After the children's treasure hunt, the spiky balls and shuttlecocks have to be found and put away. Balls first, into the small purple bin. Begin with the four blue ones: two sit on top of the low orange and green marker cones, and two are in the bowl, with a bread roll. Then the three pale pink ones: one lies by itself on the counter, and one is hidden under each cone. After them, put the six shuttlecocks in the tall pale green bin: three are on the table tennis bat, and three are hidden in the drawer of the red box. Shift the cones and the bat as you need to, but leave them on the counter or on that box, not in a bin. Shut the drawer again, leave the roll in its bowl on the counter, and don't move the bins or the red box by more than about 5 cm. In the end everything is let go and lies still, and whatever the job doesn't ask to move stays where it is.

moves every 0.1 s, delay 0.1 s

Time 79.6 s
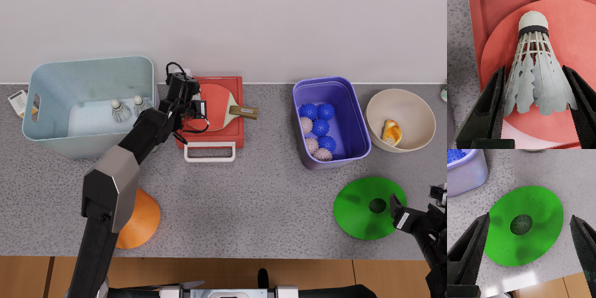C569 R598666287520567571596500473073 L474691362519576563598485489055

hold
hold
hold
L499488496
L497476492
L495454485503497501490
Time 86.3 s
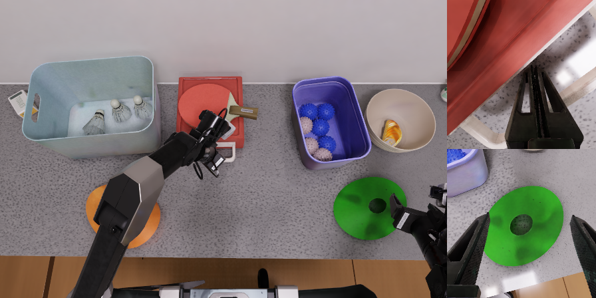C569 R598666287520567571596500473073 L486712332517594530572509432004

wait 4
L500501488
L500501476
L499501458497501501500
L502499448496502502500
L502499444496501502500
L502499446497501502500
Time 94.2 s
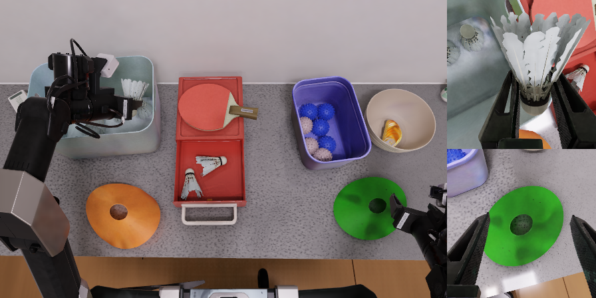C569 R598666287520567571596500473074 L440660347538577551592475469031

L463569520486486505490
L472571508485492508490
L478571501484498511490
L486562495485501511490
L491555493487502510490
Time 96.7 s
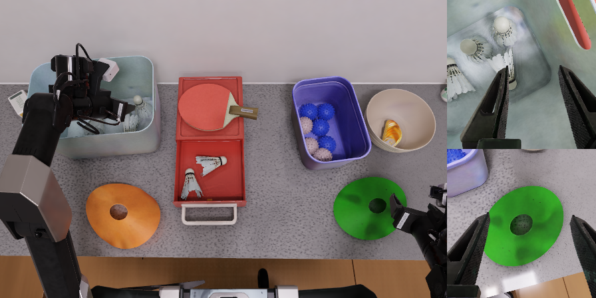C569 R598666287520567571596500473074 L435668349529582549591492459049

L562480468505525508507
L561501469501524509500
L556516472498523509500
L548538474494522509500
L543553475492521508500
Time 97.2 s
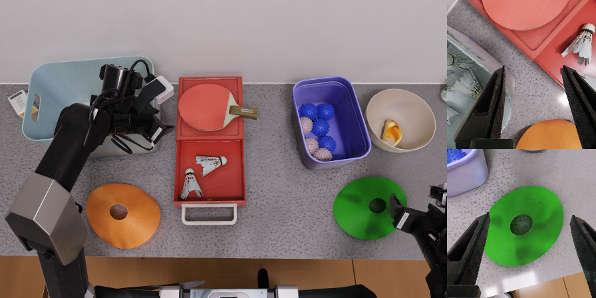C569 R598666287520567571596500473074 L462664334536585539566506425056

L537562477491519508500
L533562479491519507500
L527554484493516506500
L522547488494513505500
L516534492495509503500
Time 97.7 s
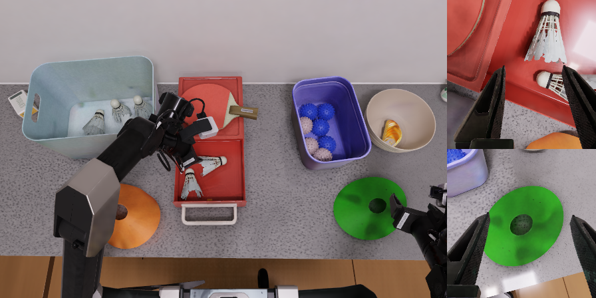C569 R598666287520567571596500473074 L477691325534592517539503408056

L511524495496506502500
L506512497498503501500
L503503499
hold
hold
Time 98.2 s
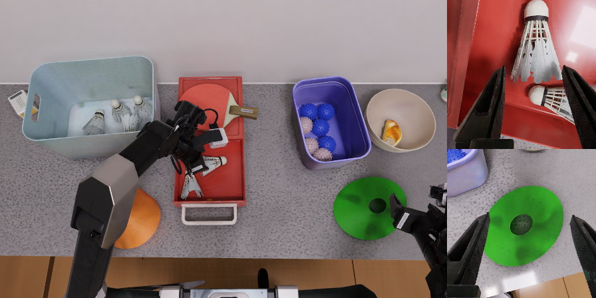C569 R598666287520567571596500473074 L481700323532594511532500405056

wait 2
L505508500
L509517501
L513528500
L513536500
L510532499
L506523499
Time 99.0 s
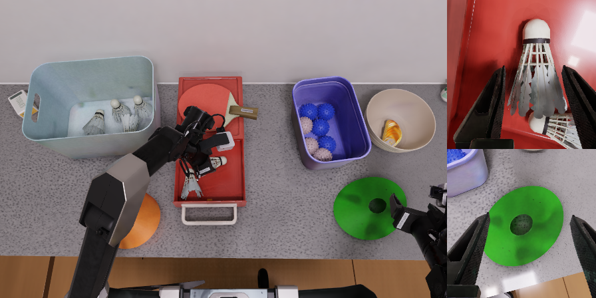C569 R598666287520567571596500473074 L486709324533594511531500405056

L503512500500500501460
L501505500500499500460
L500503499500499500468
L499503499499500500471
L499502499499500501471
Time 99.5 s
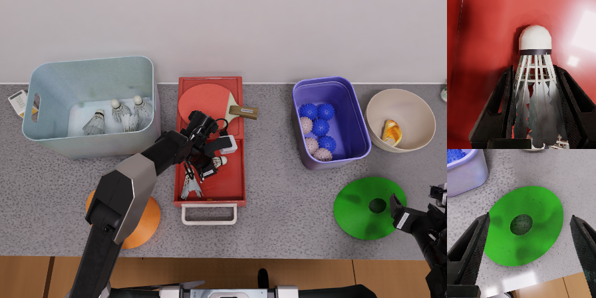C569 R598666287520567571596500473074 L487713324533594511532500405041

L499501500500500501471
L497488499
L495475499500499500490
L485453502502493500490
L477435506505487499490
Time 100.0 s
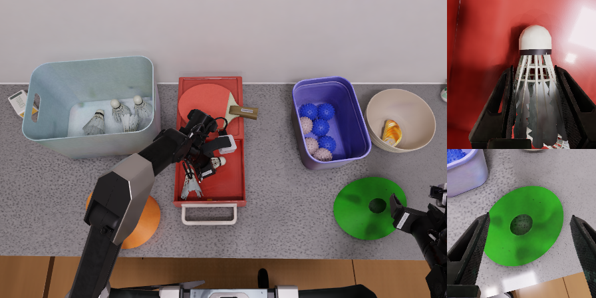C569 R598666287520567571596500473074 L486708323532594510533499406041

L467428509508481499490
L460429511509478499490
L455433511508477499490
L453435512509476498490
L449440517511476498490
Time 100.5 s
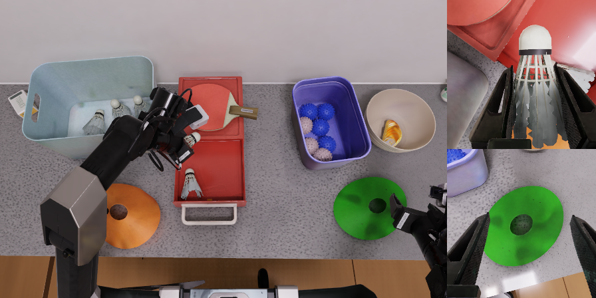C569 R598666287520567571596500473074 L469676327526592530564508423041

L446444520513476498490
L440461530513476498490
L437477536512478498490
L434501538506478498490
L433520535501478498490
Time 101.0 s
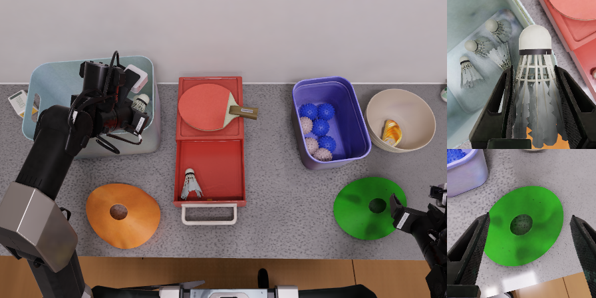C569 R598666287520567571596500473074 L442657340512582555589516457041

L436540528495478498490
L439550521492478498490
L442557513489479498490
L444559508488479498490
L446560501488480498490
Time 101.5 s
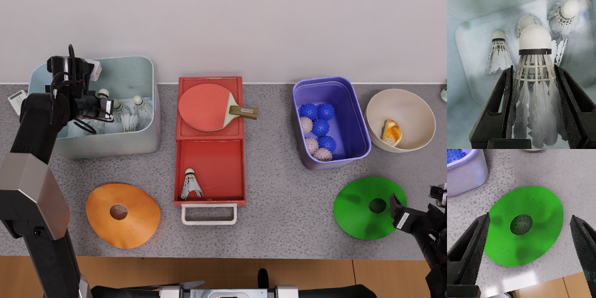C569 R598666287520567571596500473074 L413676352496587549599510491041

L448560496487482498490
L457552489487485497490
L464545485488487497490
L476532486491491497490
L483521488494493498490
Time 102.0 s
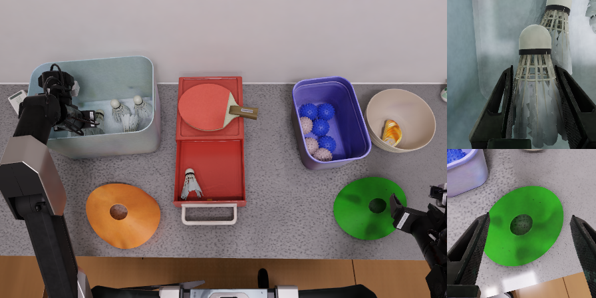C569 R598666287520567571596500473074 L392701350489595529598507516041

L491514491495496499490
L497513492495499499490
L499512493495500500490
L500511493496500500490
L500511493496500499490
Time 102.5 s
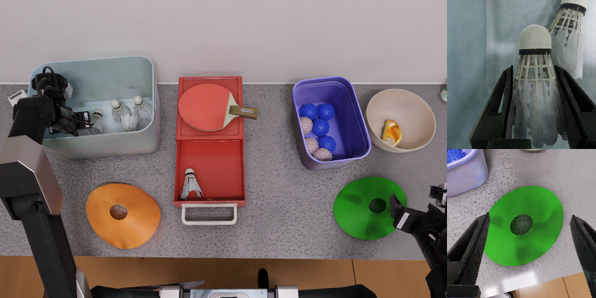C569 R598666287520567571596500473074 L389702349488595528598506520041

L500511493495500499490
L500511493495500499490
L500511494496500499490
L500511494496500500490
L500511494496500500490
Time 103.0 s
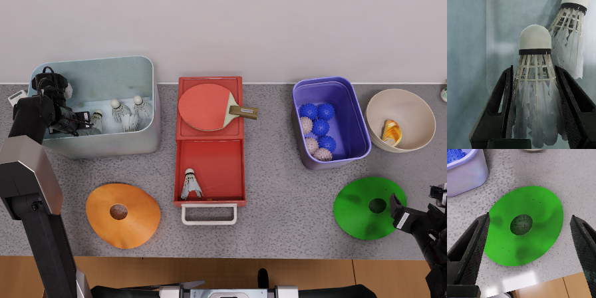C569 R598666287520567571596500473074 L389702349488595528598506520041

L500510494496500499520
L501510494496500499520
L510502496497500500516
L519494498498501500500
L533476507505504500500
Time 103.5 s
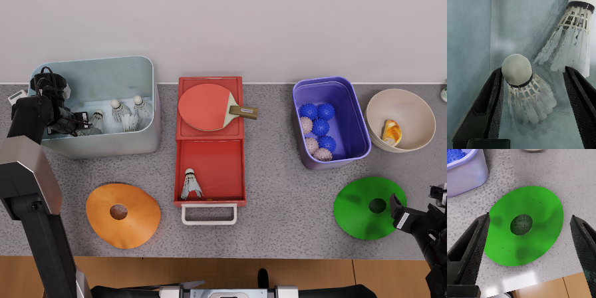C569 R598666287520567571596500473074 L390701348488596526597507522059

L538458518514505501500
L544441513516506501500
L548433502514507500500
L550437486510506499500
L551442476507504499500
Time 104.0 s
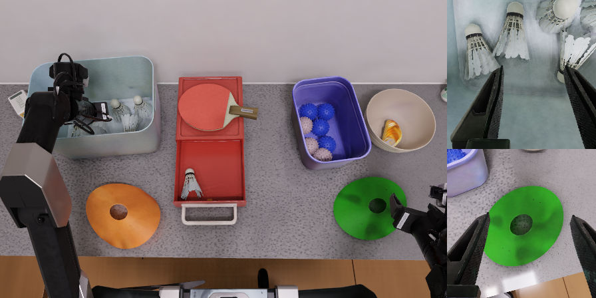C569 R598666287520567571596500473074 L409683350491591540599504514059

L552448467505502499500
L555453464504502499500
L554468462501502501500
L554482462499502503500
L555506463497502505500
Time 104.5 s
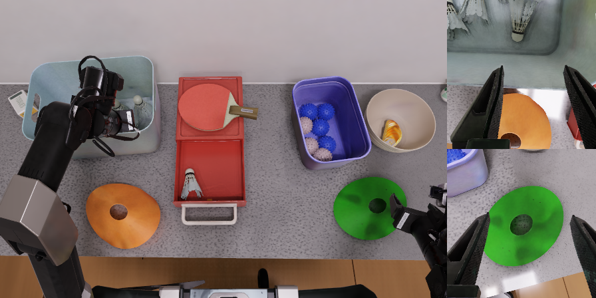C569 R598666287520567571596500473074 L434664333490590543599504514059

L556525463496502507500
L555539464494502509500
L553544467495502509500
L550548471495502508500
L548550471494502508500
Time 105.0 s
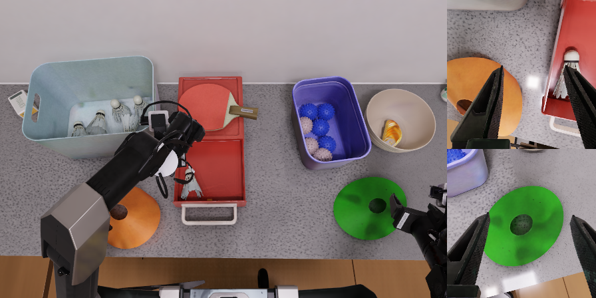C569 R598666287520567571596500473074 L459679315477591536597518515059

L541544476495502507500
L534538479496502506500
L523526486498501504500
L517517491
L509506497
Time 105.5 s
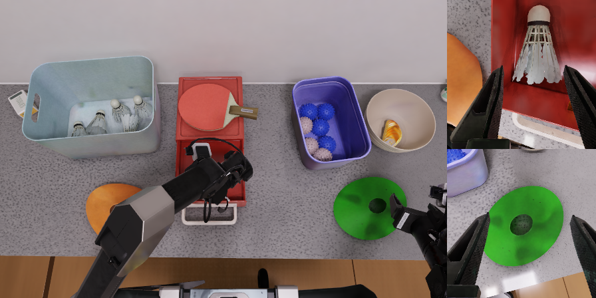C569 R598666287520567571596500473074 L474699305468590529595530512059

L504500500
L502497502
L502497502
L502497502
L501497502
L501498501
L501497501
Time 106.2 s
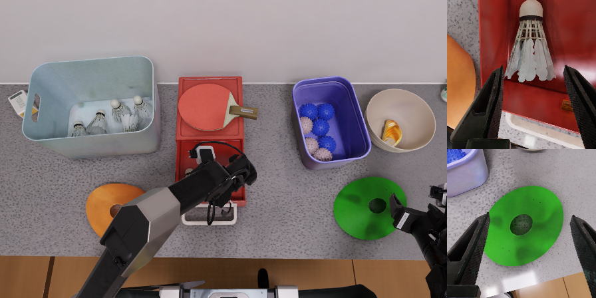C569 R598666287520567571596500473074 L476700304468590529595530511059

hold
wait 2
L497508505499501500494
L495516509499502500494
L490525512
L487531513
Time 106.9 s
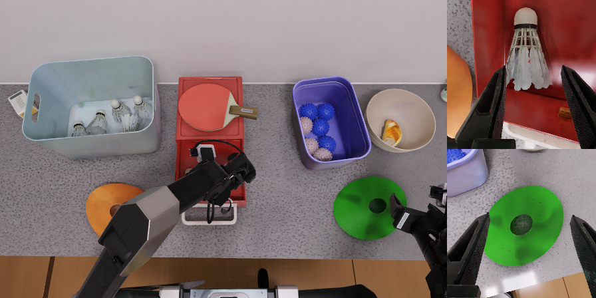C569 R598666287520567571596500473074 L476702307470590531595529509054

L488527509
L491521505
L495511502499501501460
L497506501500501501460
L499503500500500500470
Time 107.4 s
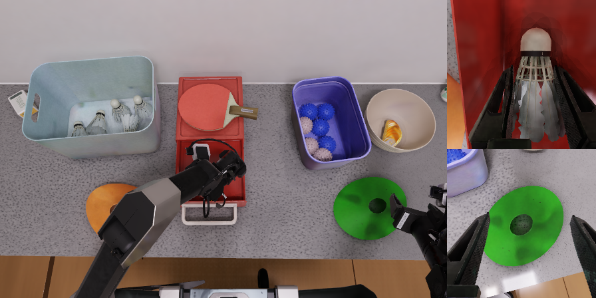C569 R598666287520567571596500473074 L472711310468590531595530509039

L499502499499500500473
L500502499499500500473
L499502500499500500473
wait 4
L503489502
L506478503
L508457511503500498490
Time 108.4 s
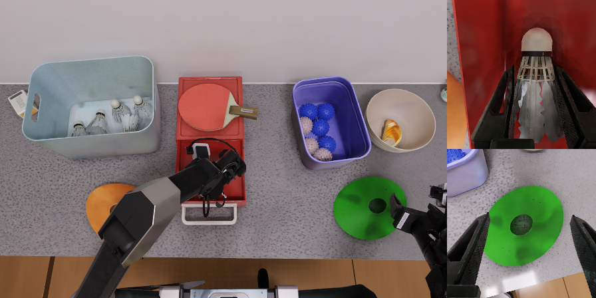C569 R598666287520567571596500473074 L472710311468590530595531509038

L507441516505500496490
L496432522509501492490
L485431525511502490490
L473431527513501490490
L470431528515502489490
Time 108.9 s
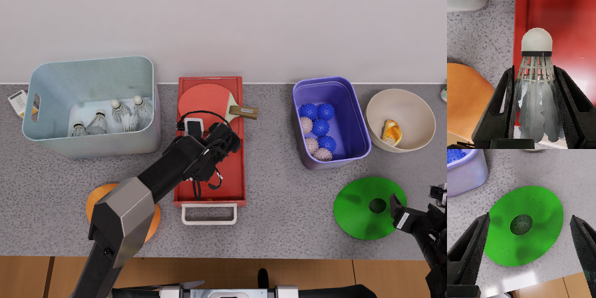C569 R598666287520567571596500473074 L469684319476589538597522508038

L464437529514502488490
L459441531514501488490
L450453535513500489490
L445463538512500489490
L442483537508498490490
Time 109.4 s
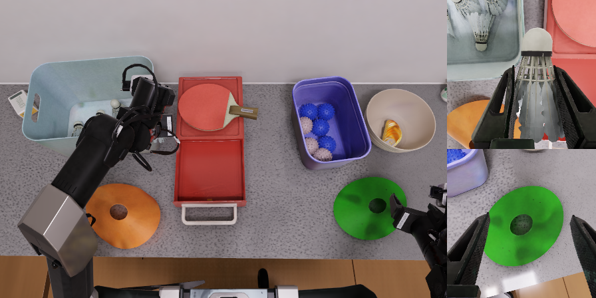C569 R598666287520567571596500473074 L451658335496582557600501504038

L442498535505496492490
L445523528497496494490
L446540523492496495490
L452554516488494496490
L456559511487493496490
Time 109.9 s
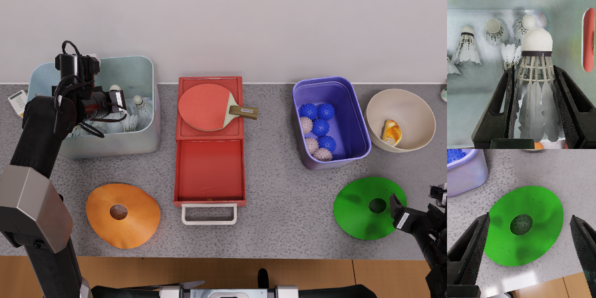C569 R598666287520567571596500473074 L425666350505583555599489509038

L468561504485492496490
L476564498484490496490
L489558495485491496490
L497549494487492497490
L501534495490494498490
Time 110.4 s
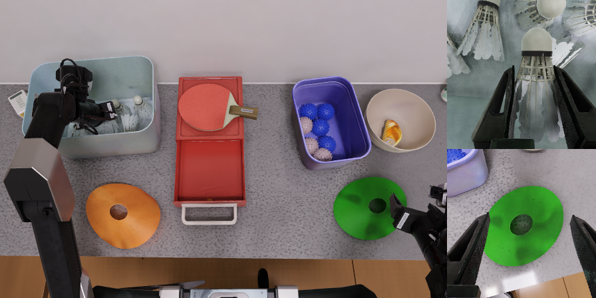C569 R598666287520567571596500473074 L412695351504594533595486527038

L502523498494496499490
L502510500498498500490
L502501500
L502496500
L502496501
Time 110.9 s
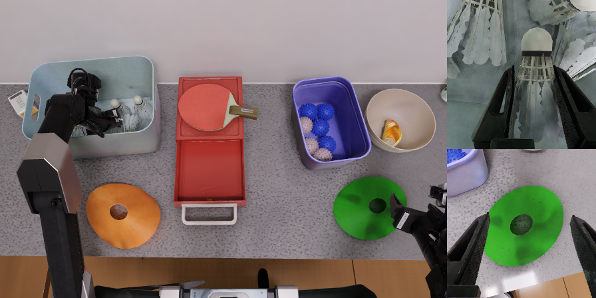C569 R598666287520567571596500473074 L412705350504597525593487533038

L502496501
L502496501
L502497500
L502498501
L501498500
hold
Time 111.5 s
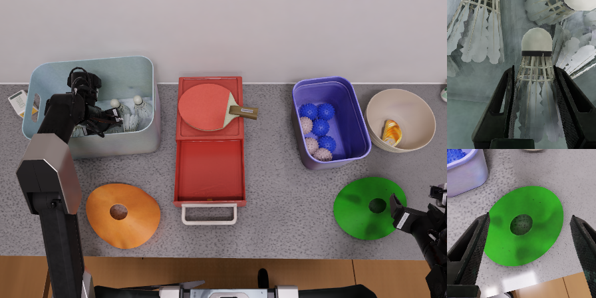C569 R598666287520567571596500473074 L413704350504597526593487533038

hold
hold
L499500500499500500520
L499500500500500500520
L489494501502501500516
L480491498
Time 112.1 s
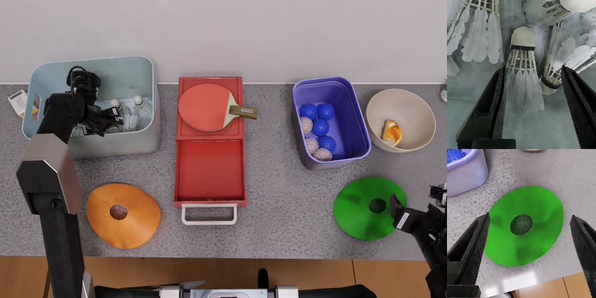C569 R598666287520567571596500473074 L413703350504596526594487532055

L480475505508504501500
L484462512514509503500
L504446504514514504500
L519438494512516505500
L534437479508516504500
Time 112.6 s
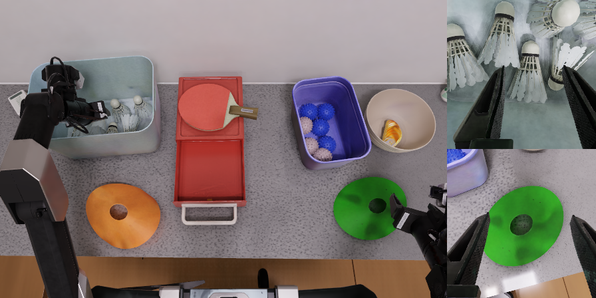C569 R598666287520567571596500473074 L408688352504592540598488516056

L540440468504515503500
L543450458501514504500
L544456455500514505500
L545475449498514505500
L546492446497514504500
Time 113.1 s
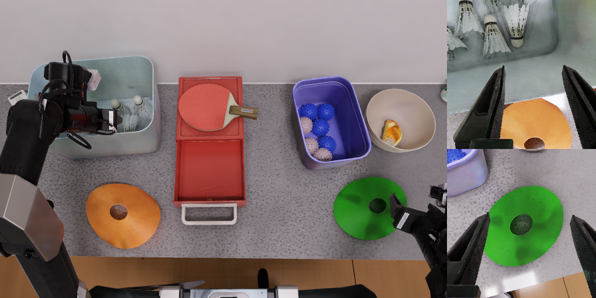C569 R598666287520567571596500473074 L428664334509590542599495491056

L546512442496515504460
L546523442496515503460
L544531441496515503465
L543534442496515503483
L543536443496515502495
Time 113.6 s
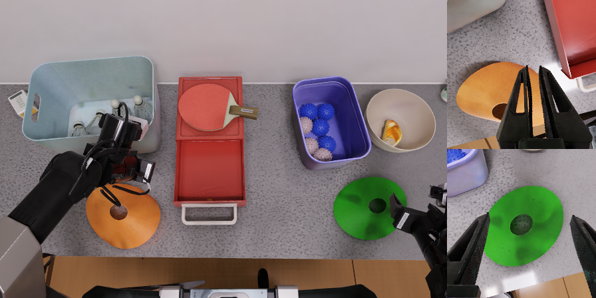C569 R598666287520567571596500473074 L449672307512593535595500468009

L543537443496515502500
L542538445496515502500
L543538446496516503500
L543543453496516503500
L543548458496516503500
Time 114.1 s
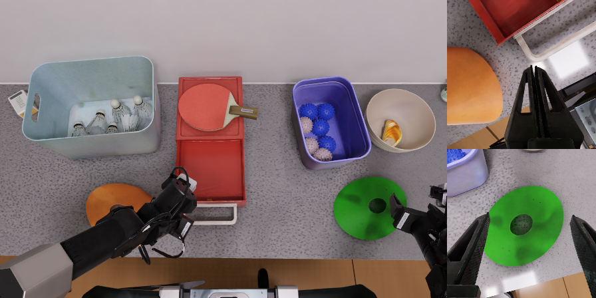C569 R598666287520567571596500473074 L470689281518595527584500446005

L535549475496513504500
L529546489497512503500
L520535500498508502500
L513526502498505502500
L507512501
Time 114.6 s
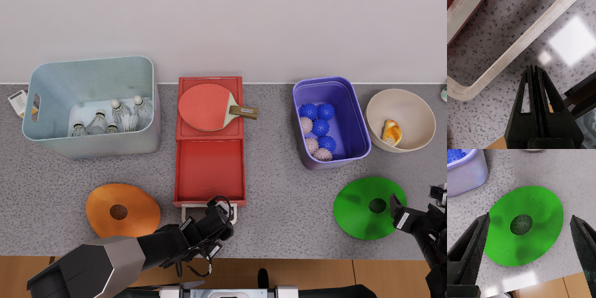C569 R598666287520567571596500473074 L484709273518596520573501431005

L503504501
L502500501
L502499501
L502499501
hold
hold
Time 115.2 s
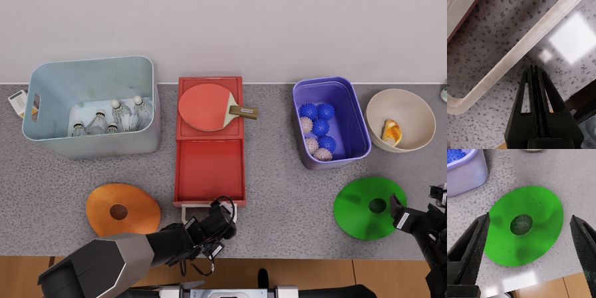C569 R598666287520567571596500473074 L485711274517597519572501430005

hold
hold
L500500511
L499500523
L498501538
L497502546
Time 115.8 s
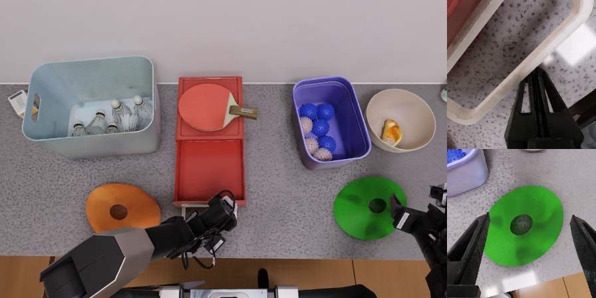C569 R598666287520567571596500473074 L487710278519596518570500428005

L497501552
L497501551
L498501551
L498501551
L498501549
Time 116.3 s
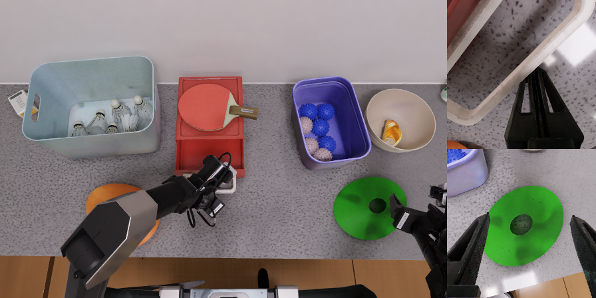C569 R598666287520567571596500473074 L486711301518597518570500428005

L498501546
L498501539
L498501534
L498501526
L498501520
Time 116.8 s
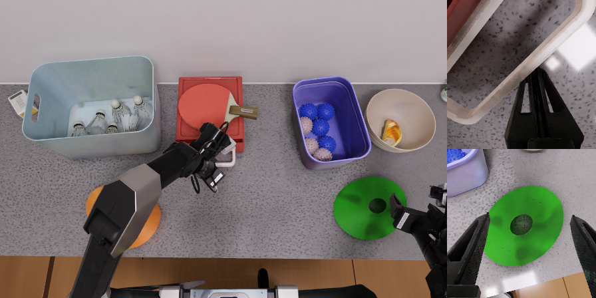C569 R598666287520567571596500473074 L486711319518597518571500429005

L499501511
L499500505
L499500504
L499500504
L499500504
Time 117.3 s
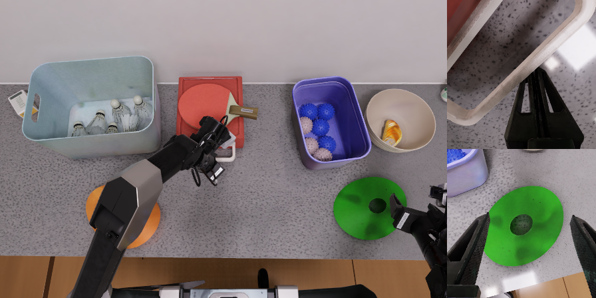C569 R598666287520567571596500473074 L486711322518597517571499429005

L499500504
L499500503
L499500503
L499500502
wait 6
L500494493
L500486486
L496475475500498499500
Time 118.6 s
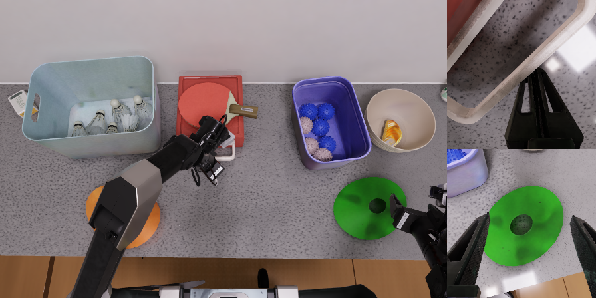C569 R598666287520567571596500473074 L485710322518597519572501430004

L493467466501497499500
L475463462505493498500
L459464463508488497500
L443467465509483497500
L438471469509482497500
